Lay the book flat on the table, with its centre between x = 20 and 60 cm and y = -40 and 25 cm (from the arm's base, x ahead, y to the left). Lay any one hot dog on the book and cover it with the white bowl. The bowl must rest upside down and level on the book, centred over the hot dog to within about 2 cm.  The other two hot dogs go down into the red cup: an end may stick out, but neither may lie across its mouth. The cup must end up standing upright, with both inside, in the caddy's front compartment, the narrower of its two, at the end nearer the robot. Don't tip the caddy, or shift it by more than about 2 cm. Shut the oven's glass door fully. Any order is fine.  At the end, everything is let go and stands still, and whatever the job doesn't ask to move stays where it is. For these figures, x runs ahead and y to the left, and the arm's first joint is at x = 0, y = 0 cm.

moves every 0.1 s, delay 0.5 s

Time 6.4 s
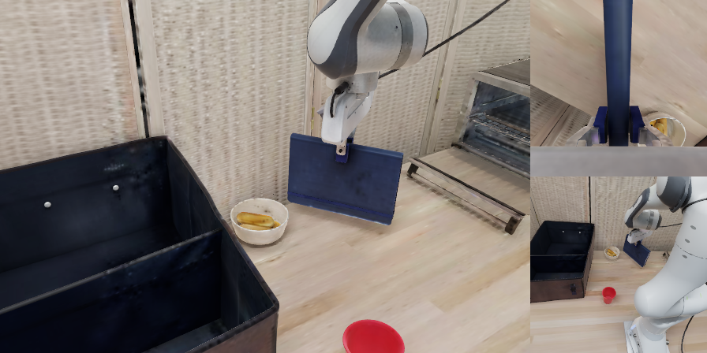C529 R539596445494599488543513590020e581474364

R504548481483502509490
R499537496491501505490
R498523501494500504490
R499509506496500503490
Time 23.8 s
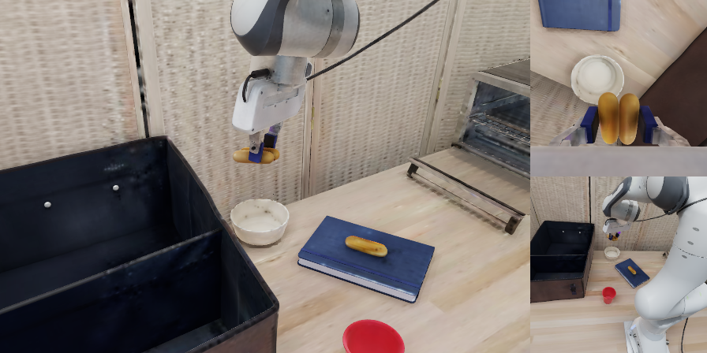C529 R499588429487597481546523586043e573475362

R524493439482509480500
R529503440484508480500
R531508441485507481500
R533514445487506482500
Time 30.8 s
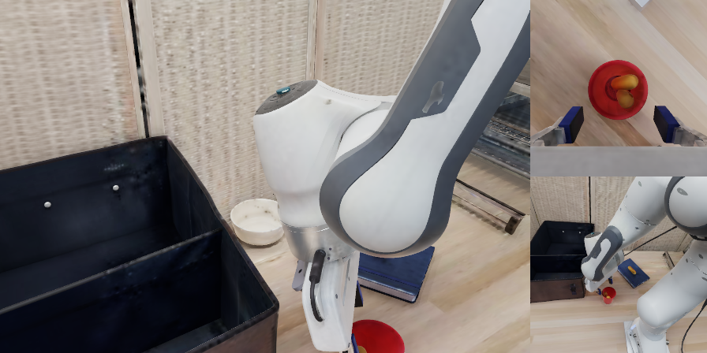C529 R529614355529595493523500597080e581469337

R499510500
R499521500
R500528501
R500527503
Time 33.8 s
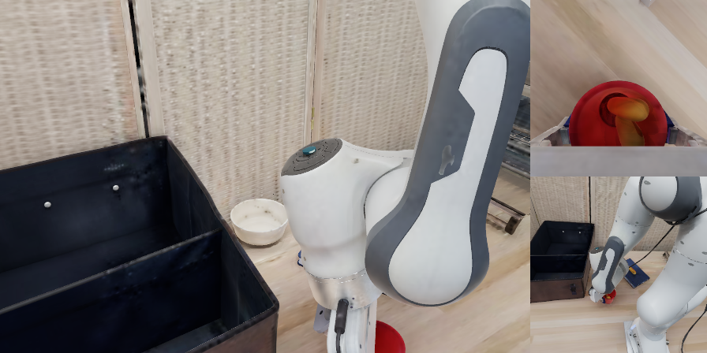C529 R536630354530595493523500597070e570473346

R474439498499505501500
R469441498499506501500
R462447497500507500500
R457450496501507500500
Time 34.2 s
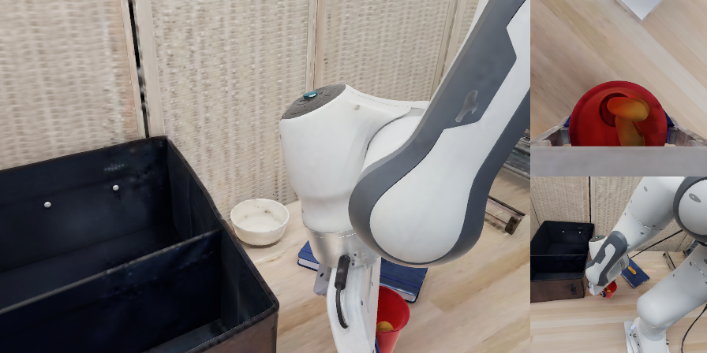C529 R534612354529596493526499597070e587468333

R452456493501508501500
R448461492501508501500
R445467490501509501500
R443470489501511501500
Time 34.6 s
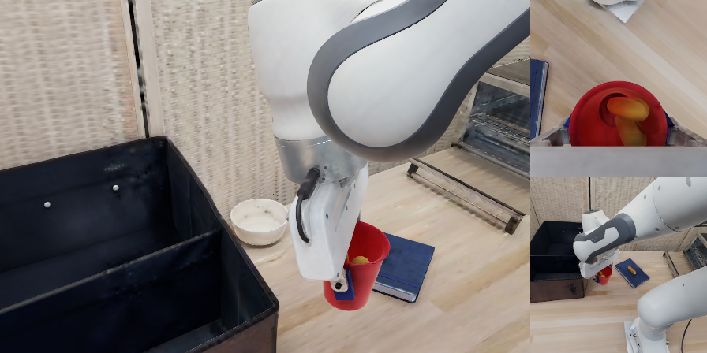C529 R523588354526596491533500594070e602468323

R440477486501512501500
R439482483502513501500
R443503478503517502500
R448519475503521504500
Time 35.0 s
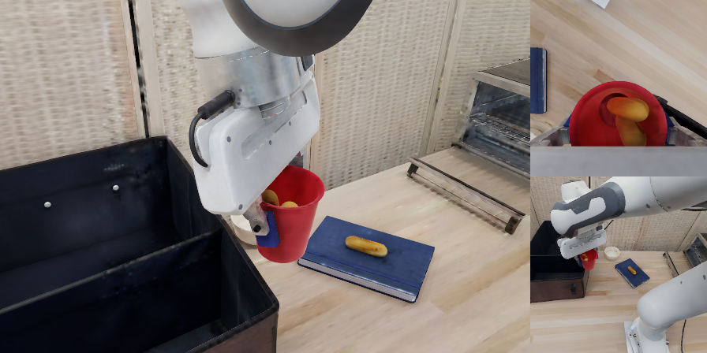C529 R501568350522597490546499589070e595468327

R468545479503518504500
R484558485503514503500
R496562493502510502500
R497558496501507503500
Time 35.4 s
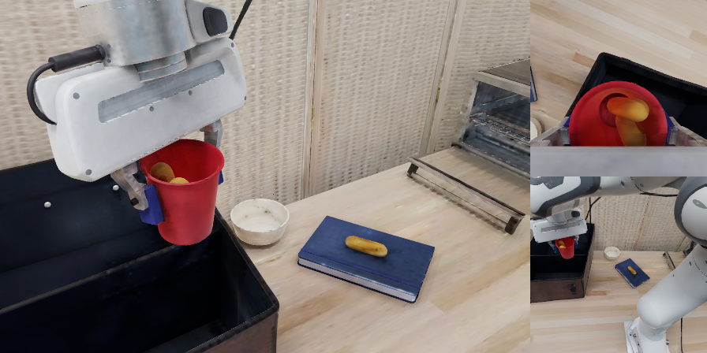C529 R479562345517598488561499579070e582469333

R498547498501504501500
R500542499
R499538497
R499538498
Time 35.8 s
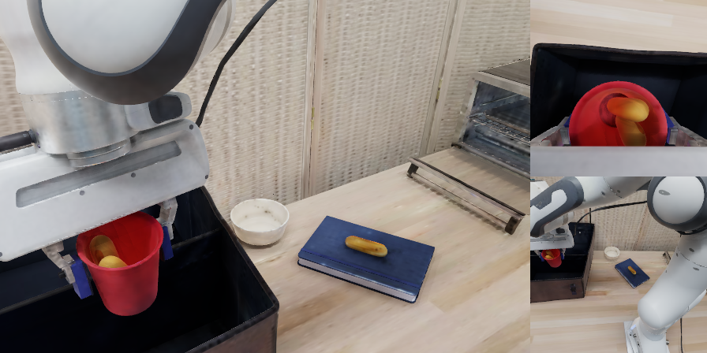C529 R467584337510599488580499561070e568473341

R500538499
R500537498
R499529499
R499523498
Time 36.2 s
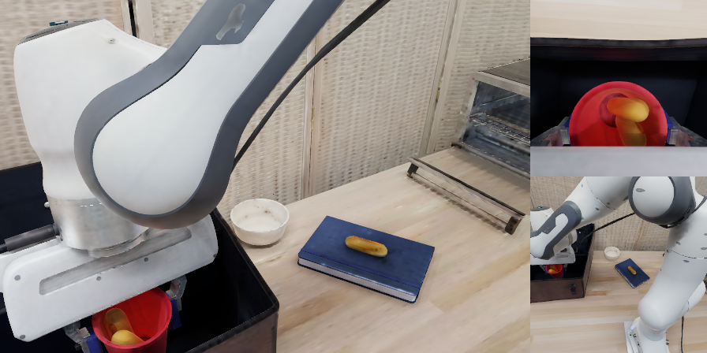C529 R468600336509599489582499558070e559477345

R498516499
R498514499
R498512500
R498509500
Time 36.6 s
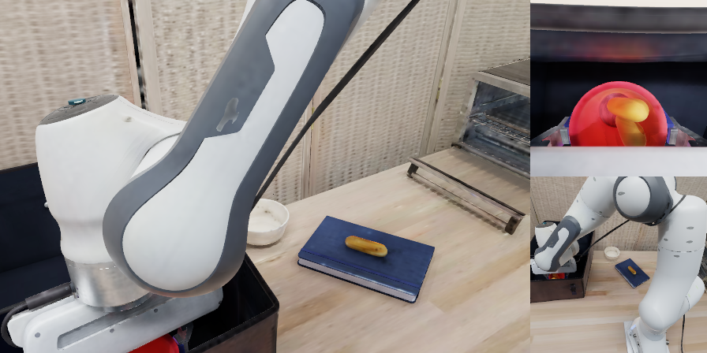C529 R469618335509599489582500558070e550483349

R498504500
R498501499
R498499500
hold
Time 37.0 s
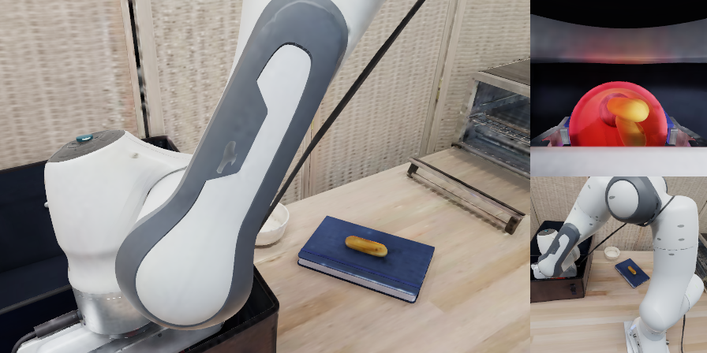C529 R469624335509599489582500558070e546486350

hold
hold
hold
hold
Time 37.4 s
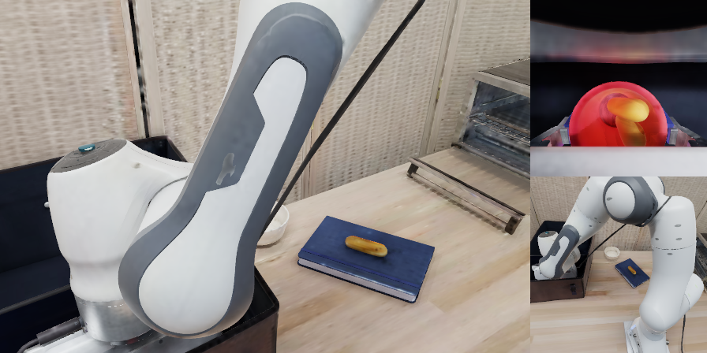C529 R468625335508599489582500558070e545487351

R500500499500501500514
R500500499500501500511
R500500500500500500507
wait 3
R500490501
R499480501
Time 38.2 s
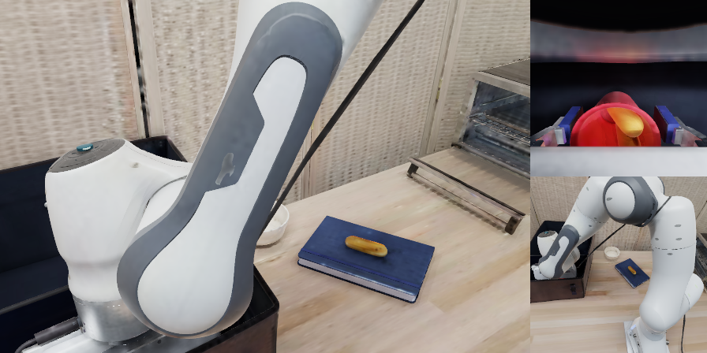C529 R468625335508599489582499557080e545487351

R499472501
R501472500
R501470500
R501464501
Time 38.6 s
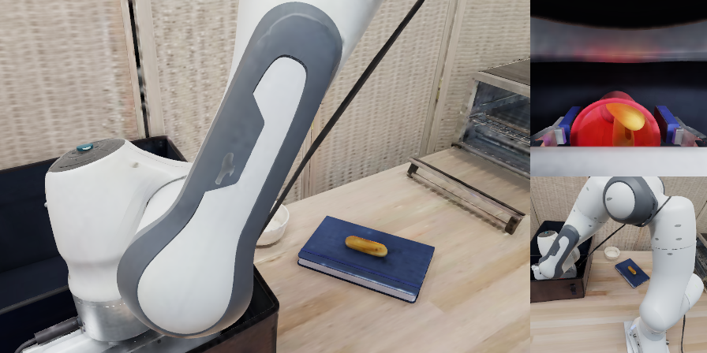C529 R468624335508599489582500557080e547486350

R500454502
R500450501
R501451504498503501496
R503454507498506502500
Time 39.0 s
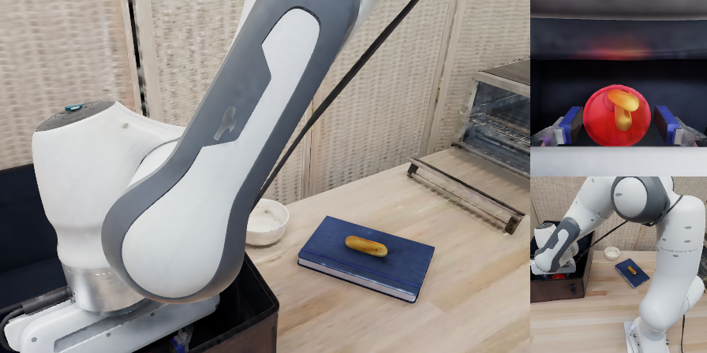C529 R467613336508599489582499557080e553481348

R513464526497511503490
R521470541497516504490
R528482554497518505490
R528488553498517505491
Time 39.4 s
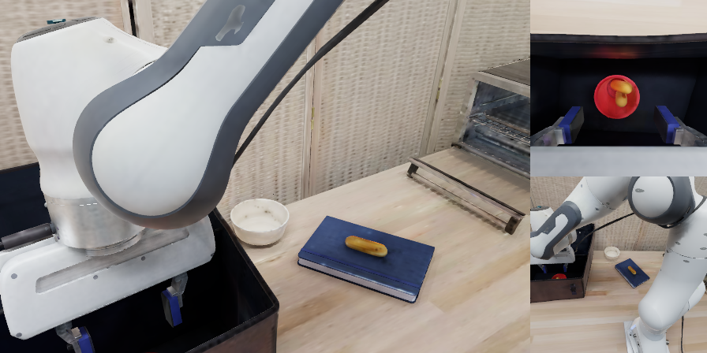C529 R467593337507599489583500556079e564475343

R527496551499516504490
R526498554500516504491
R526502555500516504490
R526505555501515504493
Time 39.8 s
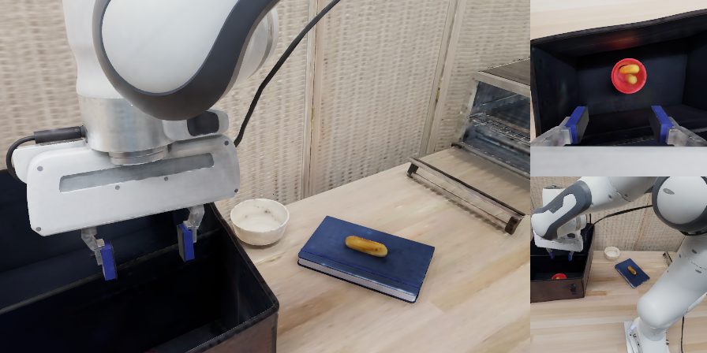C529 R472581350500599485592505540067e575470339

R526510554502515504491
R526512554502516504494
R525517552502516503491
R523521552502515502493
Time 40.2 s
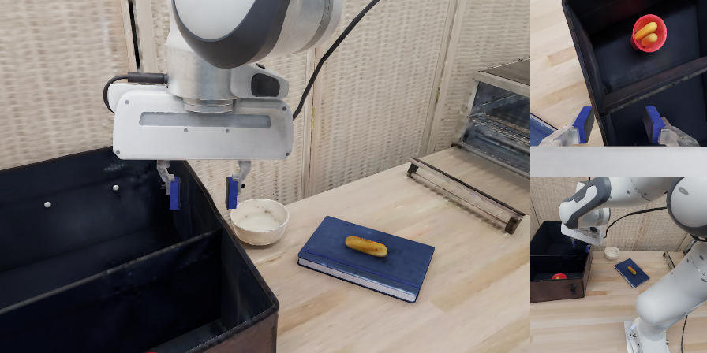C529 R485579376490599486598512513052e584468337

R521528550503515502491
R522531549504515502494
R520538545505515501500
R518543541504514500500
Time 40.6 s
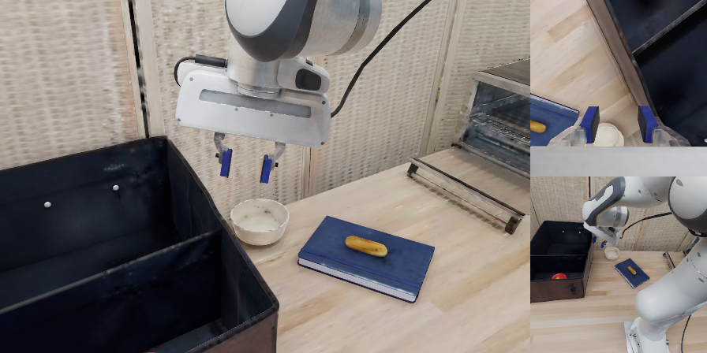C529 R497584399483598492598516490041e584469342

R512550531504512500500
R510552526504511501500
R505547514503509501500
R502541508502506500500
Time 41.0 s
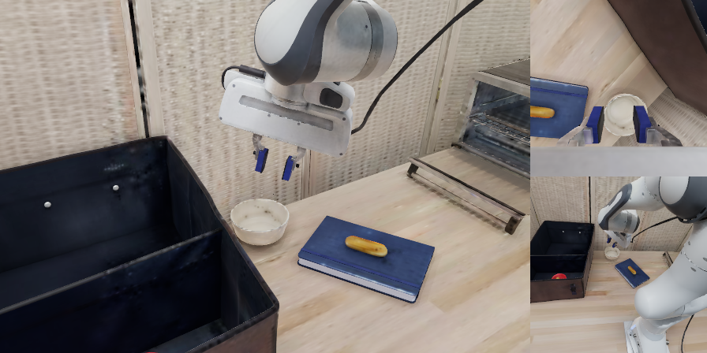C529 R506596420480598501593520469032e579472353

R498520503501503500500
R498505501
R499496500
R501497499
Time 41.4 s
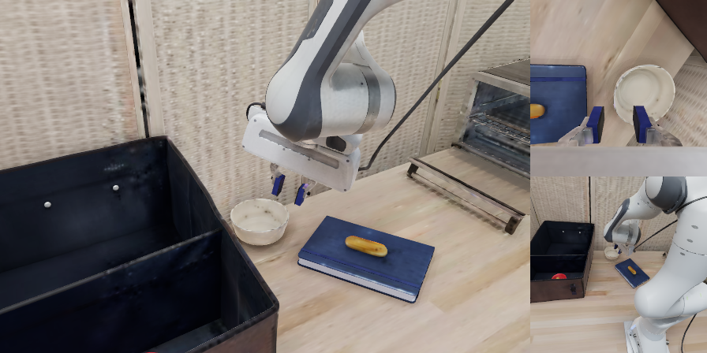C529 R512618430481598509587521456032e570479367

hold
hold
hold
hold
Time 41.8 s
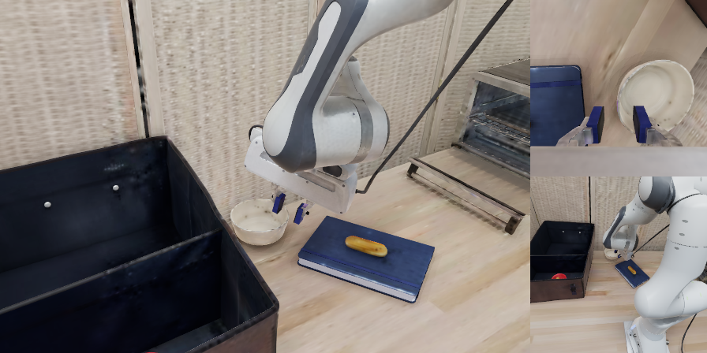C529 R511623431481598511586522454032e566483372

hold
hold
hold
R498506501
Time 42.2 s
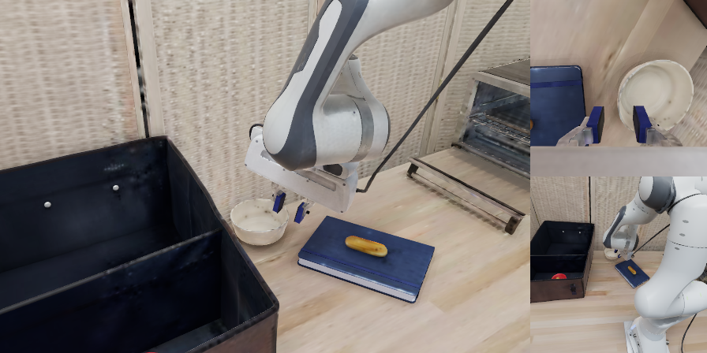C529 R511623431481598511586522454032e566483372

R497513502
R495518503
R495518504
R495515503
R496515503
R497510502500500500468
R498504502500500500468
R499499501500500500483
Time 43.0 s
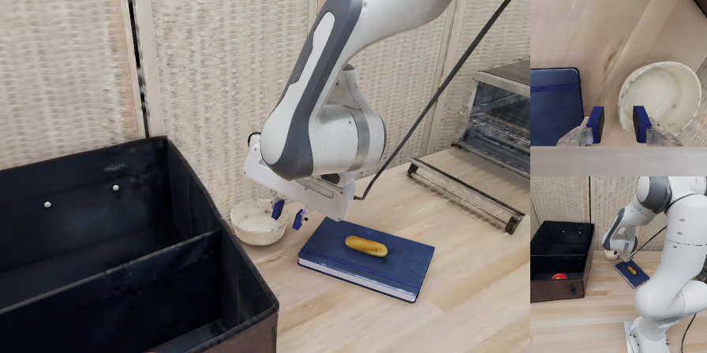C529 R510628431481598511586521454032e563486375

hold
hold
hold
hold
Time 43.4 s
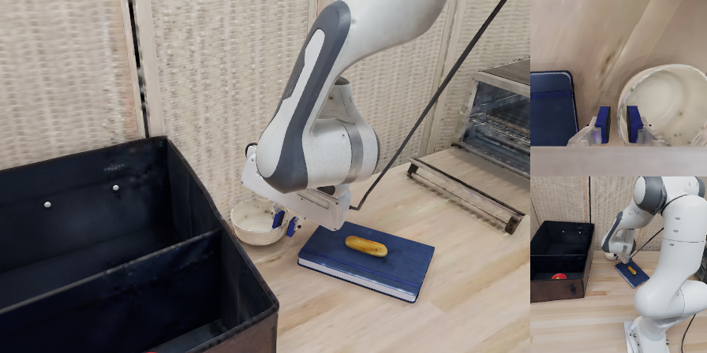C529 R509632432481598511586522454004e561489378

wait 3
R500489500
R500478500
R502463498494505499497
R505458495488510497497
R508458494482515495497
R510462492479518493497
R514470489477519492497
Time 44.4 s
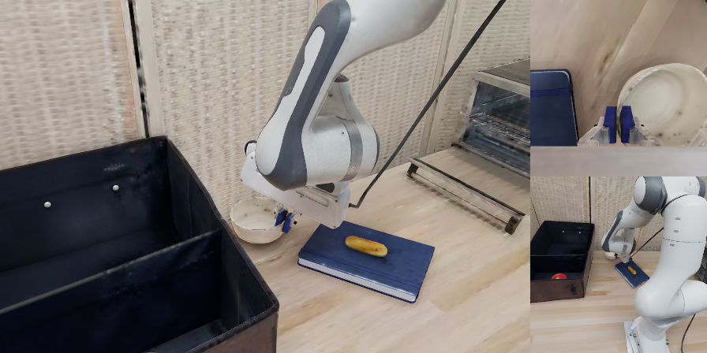C529 R509630432481598511586522454004e562488376

R516473489476520493497
R517479488476520494497
R517481488475519494497
R516485487475519493497
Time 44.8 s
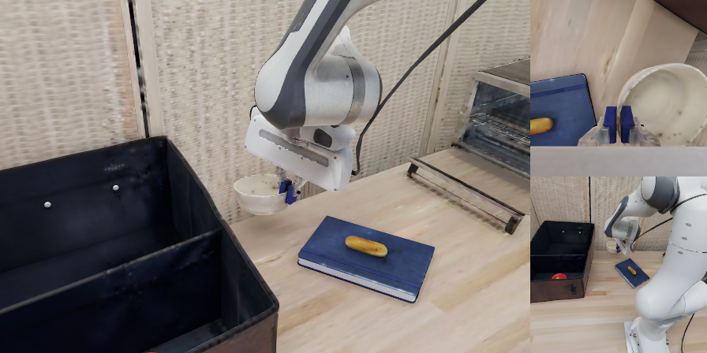C529 R512611429487599490574503433004e570479367

R516488487474519494497
R517492487474518494497
R518493487474517495497
R517494487474516495497
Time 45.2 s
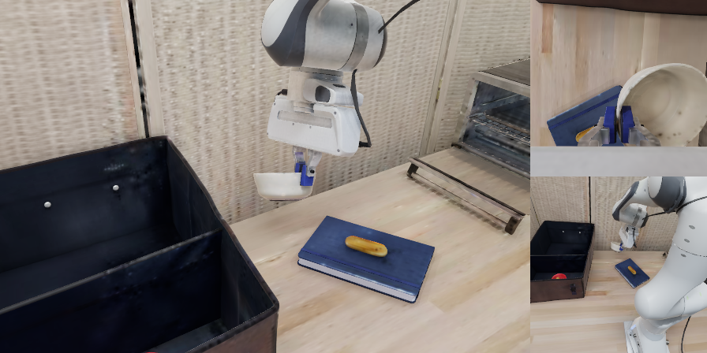C529 R518602424489592464553474419004e574477366

R517495487473516495497
R518498487471515496497
R517500488471514497497
R516504489471513497497
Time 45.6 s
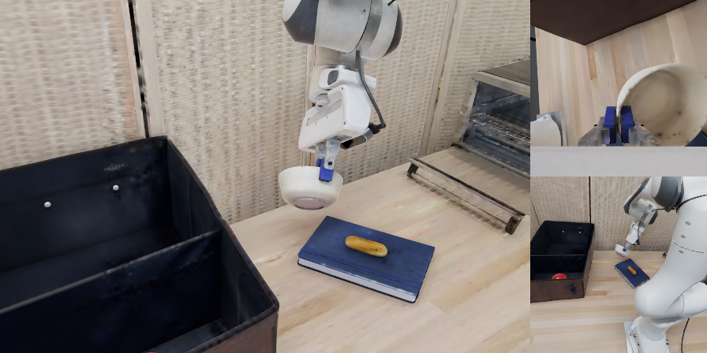C529 R526597417482571432524436427004e575480373

R515506489470512497497
R512510492472509499497
R509514495475507501497
R503515499486504501497
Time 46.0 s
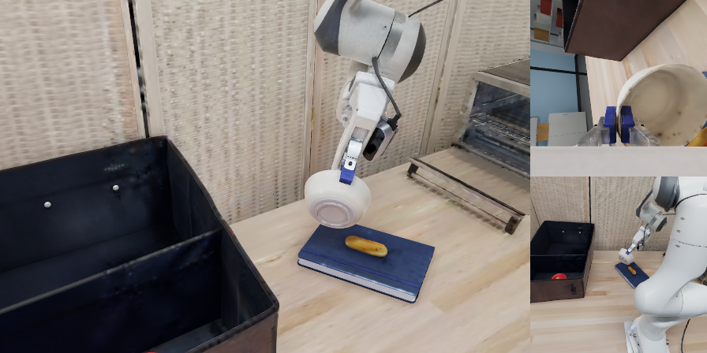C529 R534596411467540414506410456004e576486383

R500515501494501500497
R498513502
R499514501
R501511499
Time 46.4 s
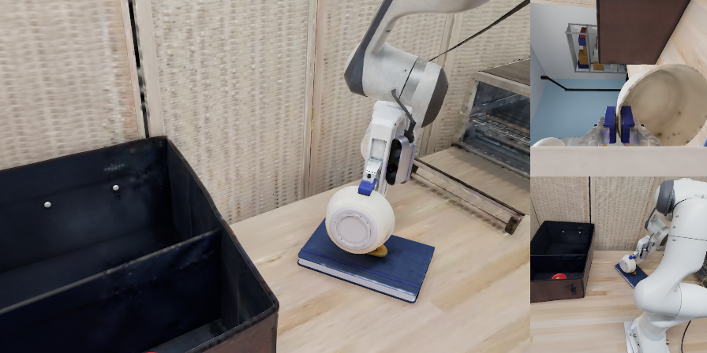C529 R540599406455504411500400495004e577497395

R501504499
hold
hold
hold
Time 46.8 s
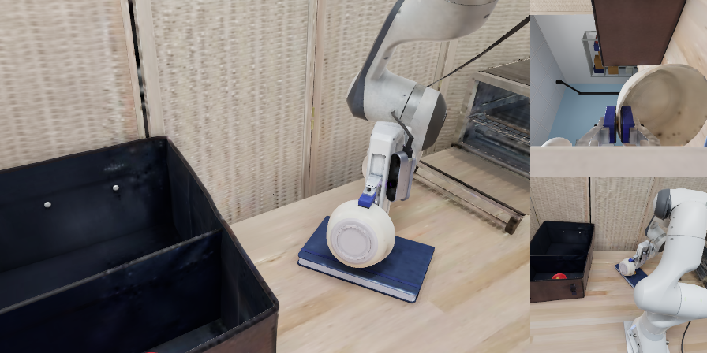C529 R539604407455500411500400500004e576503400

hold
hold
hold
hold
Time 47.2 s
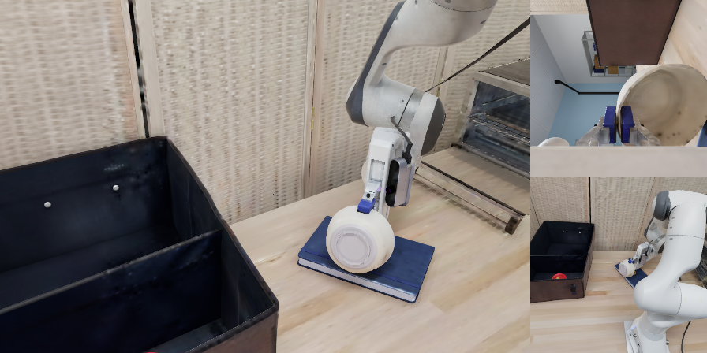C529 R539606407455500411500400500004e576505401

hold
R500503500
R500505500
R500506500
R500505501
R500505501
R500500500
hold
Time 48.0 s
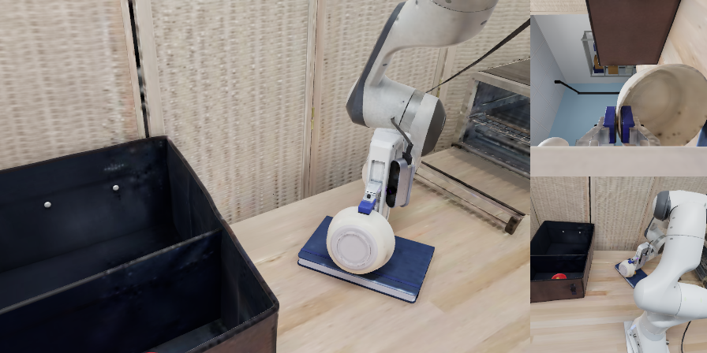C529 R540607406454500411500400500004e576505401

hold
hold
hold
hold
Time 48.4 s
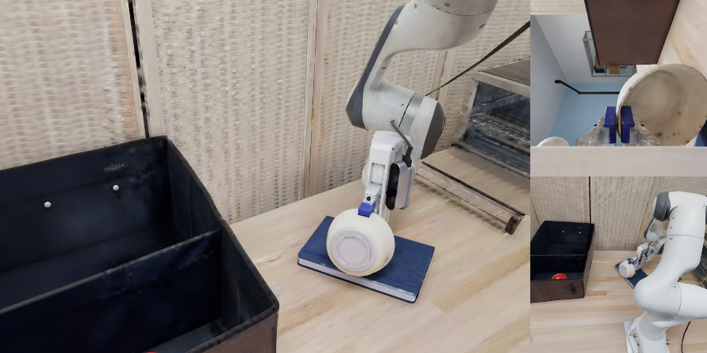C529 R540607406455499411500400501004e576506402

R503503504502500499509
R505505509504500498500
R507507513507500497500
R507507514508500496500
R507508514509500495509
R507509514510500495500
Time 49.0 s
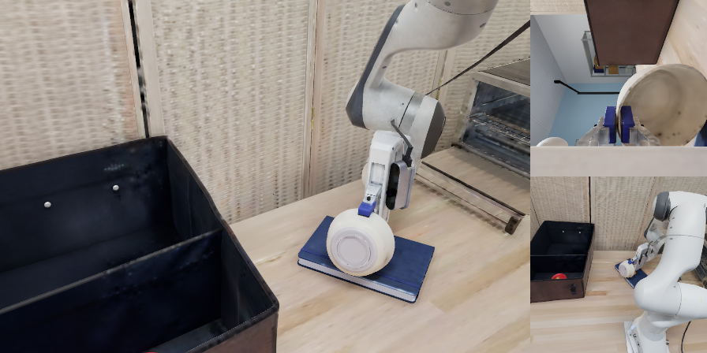C529 R540607406455500411500400500004e576506402

R507510514510500495509
R507511513510500495500
R507512513510500494509
R507513512510500494500
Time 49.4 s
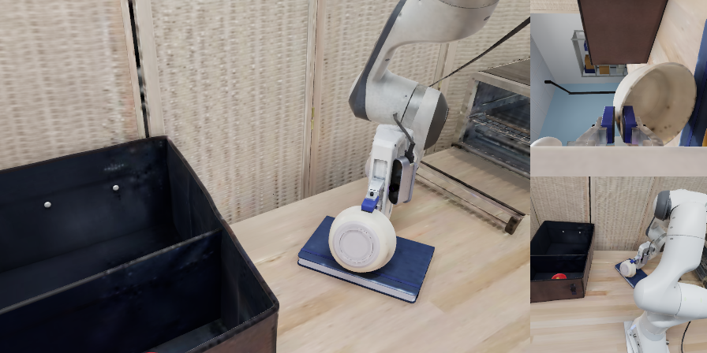C529 R542609411455510411495401491009e577504400

R505509507507500496514
R503505502505500497507
R500500498502500499520
R499495499502500499515
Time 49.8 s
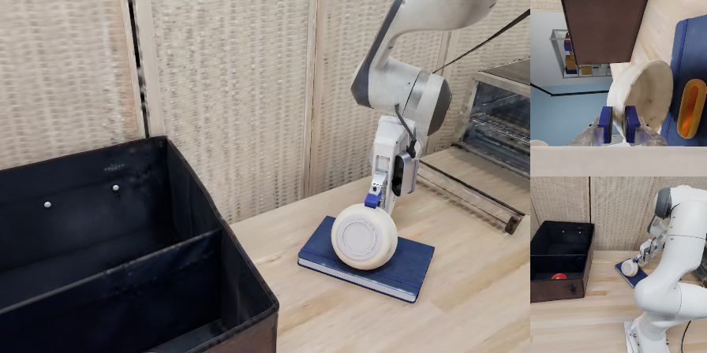C529 R545611417456525414489403478014e577501398

R500497500503500498527
R502500502505500497519
R502504502507500496528
R502507502508500495519
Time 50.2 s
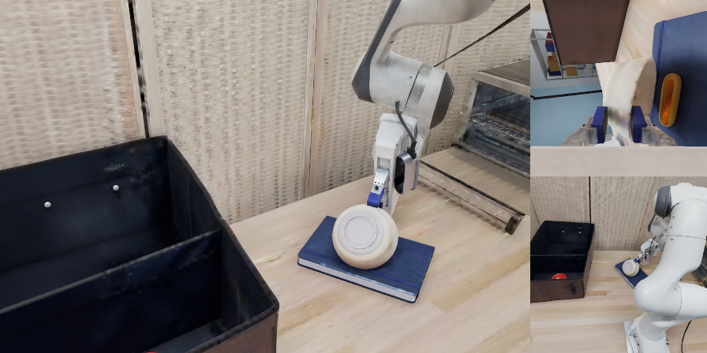C529 R546613419457533416485406471028e576499397

R502511502509500495514
R501513502508500496505
R501514502506501497500
R502514502505500497500
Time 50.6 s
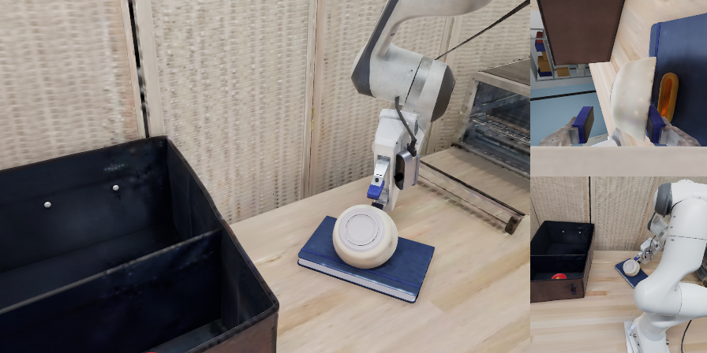C529 R547613420458540419482409464066e576496394

R502513503504500498500
R501513504504500498500
R504508510
R507503515
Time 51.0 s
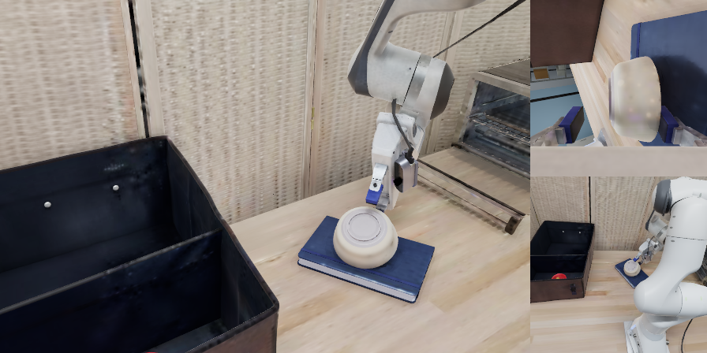C529 R547617421461551424477414454079e575494391

R509495520
R511491520
R509480518
R507471516
